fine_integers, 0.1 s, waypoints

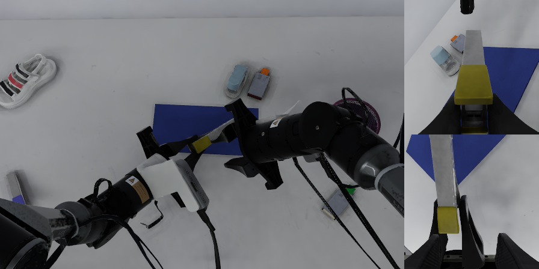R 337 -33 121, 23 56 -80, -72 -45 -52, 37. L 367 22 69, 69 -66 -31, -70 -50 -51, 18. Camera 1 8 868, 44 0 -90, -1 -100 0
33749,-3301,12120,-22444,10960,554,3731,36749,2150,6852,19286,-15133,17754,1800

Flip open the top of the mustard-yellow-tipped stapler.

34114,-2723,13172,-21928,10928,335,3834,36895,322,7990,18391,-15833,18112,364
